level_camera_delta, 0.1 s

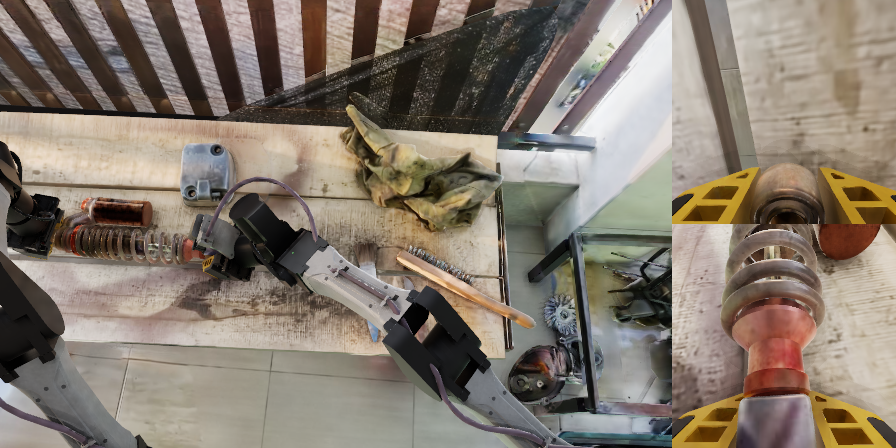R -246 894 310, -82 56 10, 16 5 99, 24. L -548 886 341, -14 99 -1, 14 3 99, 31. Camera 904, -2 92 38, 100 2 0

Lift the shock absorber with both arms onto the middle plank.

R498492523506504503476 L498490516505505501469
